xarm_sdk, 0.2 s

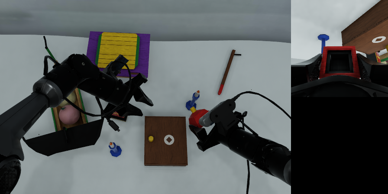R 363 -132 100, 50 50 -71, -66 75 7, 62. L 379 35 159, -7 -67 -74, -54 65 -54, 33. Camera 163 18 791, 36 2 -93, 6 -100 0
right.set_servo_cartesian([362.8, -132.0, 99.6, 174.6, 44.4, -142.7])
right.set_gripper_position(526)
left.set_servo_cartesian([378.6, 35.3, 159.2, -143.8, -24.4, -156.8])
left.set_gripper_position(282)

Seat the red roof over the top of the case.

right.set_servo_cartesian([358.9, -118.0, 109.8, 170.0, 49.0, -140.4])
right.set_gripper_position(175)
left.set_servo_cartesian([375.1, -5.0, 175.8, -139.0, -19.3, -162.9])
left.set_gripper_position(273)
